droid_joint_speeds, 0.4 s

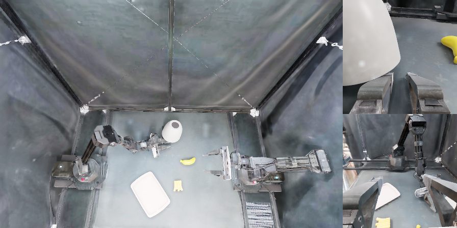R joints 1 -55 67 0 -13 -1, 0 -170 310, 0 100 1, 100 0 2, 63. L joints 28 34 42 16 -57 -4, 182 5 14, 22 -92 -33, -97 -23 1, 20. Camera -217 0 1250, 45 -1 -89, 2 -100 2

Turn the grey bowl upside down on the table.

[0.00, 0.00, 0.00, 0.00, 0.00, 0.00, 0.00, 0.05, -0.20, 0.24, 0.04, 0.08, -0.01, 0.68]
